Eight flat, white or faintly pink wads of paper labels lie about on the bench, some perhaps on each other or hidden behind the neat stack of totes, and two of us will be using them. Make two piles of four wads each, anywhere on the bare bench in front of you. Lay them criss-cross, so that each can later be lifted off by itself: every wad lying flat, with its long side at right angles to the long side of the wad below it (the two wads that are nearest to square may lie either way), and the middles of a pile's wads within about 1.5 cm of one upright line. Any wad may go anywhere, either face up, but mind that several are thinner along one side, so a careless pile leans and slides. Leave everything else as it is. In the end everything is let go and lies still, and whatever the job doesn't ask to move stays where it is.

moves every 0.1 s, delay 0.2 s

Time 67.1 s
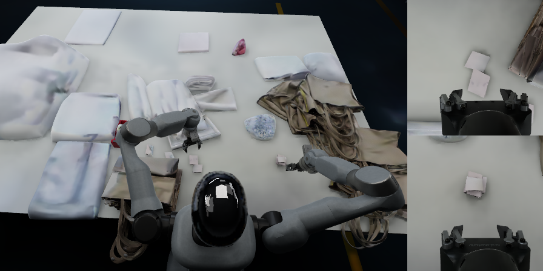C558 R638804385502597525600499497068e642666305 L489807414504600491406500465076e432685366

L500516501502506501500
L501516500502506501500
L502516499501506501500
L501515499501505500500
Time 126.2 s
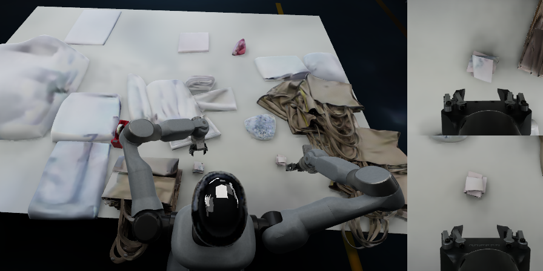C558 R638804385502597525600499497068e642666305 L498809411500600501402500480066e434686367

L501498500
L501498500
L501498500
hold
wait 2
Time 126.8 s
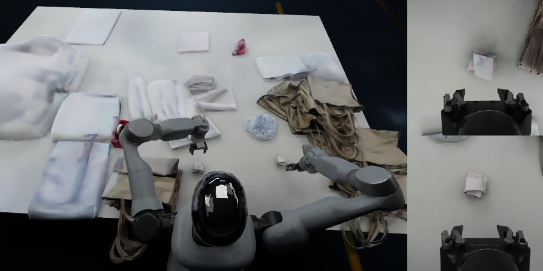C558 R638804385502597525600499497068e642666305 L498809411500600501402501480066e434686367

hold
hold
hold
hold
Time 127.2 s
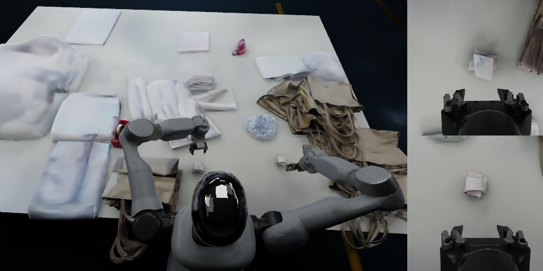C558 R638804385502597525600499497068e642666305 L498809411500600501402501480066e434686367

hold
hold
hold
hold
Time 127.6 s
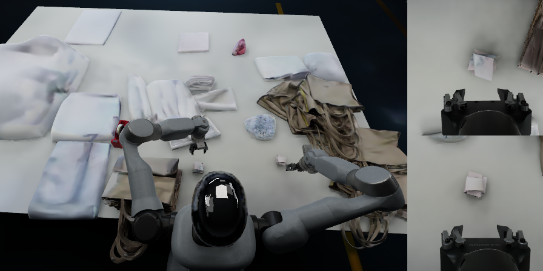C558 R638804385502597525600499497068e642666305 L498809411500600501402501480066e434686367

hold
hold
hold
hold
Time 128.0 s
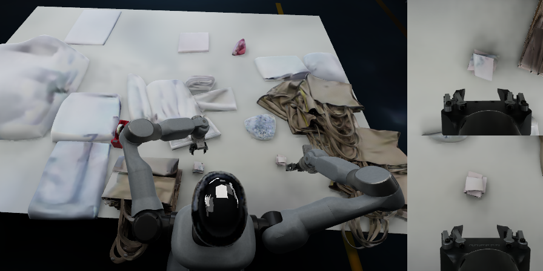C558 R638804385502597525600499497068e642666305 L498809411500600501402501480066e434686367

done
